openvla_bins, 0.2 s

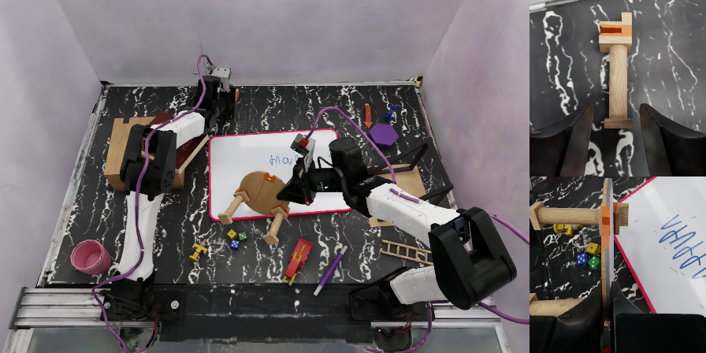R 41 43 885, -91 3 40, 33 -53 78, 5. L -130 -228 1156, 19 -44 88, 98 16 -13, 46. Camera 930, 1 -51 -86

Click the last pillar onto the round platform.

128 128 128 128 128 128 0 129 126 132 128 128 128 133
